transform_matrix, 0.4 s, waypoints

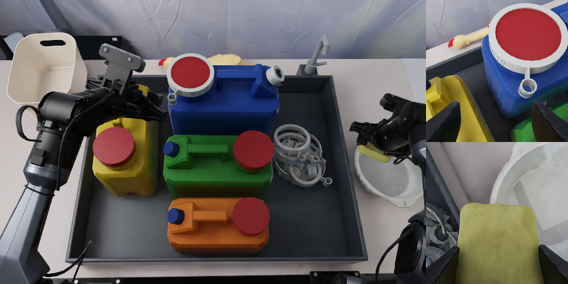R 333 -397 177, 19 -9 -98, -44 -90 0, 62. L 380 149 349, 62 -31 -72, -46 -89 -2, 60. Camera 2 23 920, 42 -2 -91, -2 -100 1
right matrix: 0.879 -0.437 0.192 0.333 -0.427 -0.900 -0.091 -0.397 0.212 -0.002 -0.977 0.177; gripper: 0.062
left matrix: 0.639 -0.459 0.618 0.380 -0.342 -0.888 -0.306 0.149 0.689 -0.016 -0.724 0.349; gripper: 0.060

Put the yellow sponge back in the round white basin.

right matrix: 0.814 -0.581 0.021 0.281 -0.580 -0.814 -0.016 -0.452 0.027 0.001 -1.000 0.110; gripper: 0.058
left matrix: 0.629 -0.514 0.584 0.371 -0.383 -0.858 -0.342 0.122 0.677 -0.009 -0.736 0.338; gripper: 0.061
